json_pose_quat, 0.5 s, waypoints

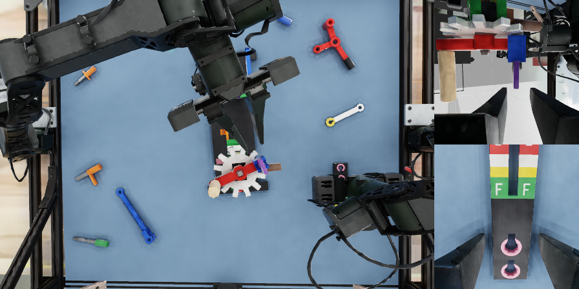R -104 -282 14, 0 0 -100, -5 100 0, 48. L 1 -36 284, -88 -40 -25, 41 -91 1, 21. Camera 4 2 697, -2 3 -100, 0 -100 -3
{"right": {"position": [-0.104, -0.282, 0.014], "rotation": [0.000, -0.025, 1.000, 0.000], "gripper": 0.048}, "left": {"position": [0.001, -0.036, 0.284], "rotation": [0.133, 0.774, 0.165, -0.597], "gripper": 0.021}}

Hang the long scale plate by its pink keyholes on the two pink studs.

{"right": {"rotation": [0.000, -0.025, 1.000, -0.001], "gripper": 0.006}, "left": {"gripper": 0.022}}
